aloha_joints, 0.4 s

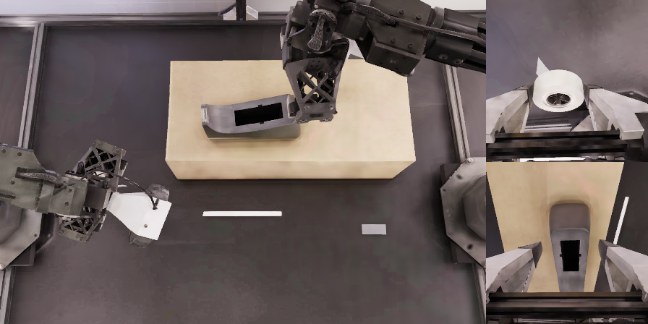R joints -21 8 -8 0 90 156, 138 -81 245, 0 2 -100, -100 -6 0, 60. L joints -5 -10 43 16 69 8, 34 236 99, 27 15 -95, -91 37 -20, 51. Camera -135 -5 815, 28 1 -96, -1 -100 -1
[-0.088, -0.180, 0.758, 0.286, 1.196, 0.139, 0.84, -0.366, 0.141, -0.148, -0.005, 1.565, 2.720, 0.98]

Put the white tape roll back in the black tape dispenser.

[-0.127, -0.261, 0.650, 0.334, 1.275, -0.041, 0.66, -0.438, -0.056, 0.027, -0.004, 1.593, 2.644, 1.00]
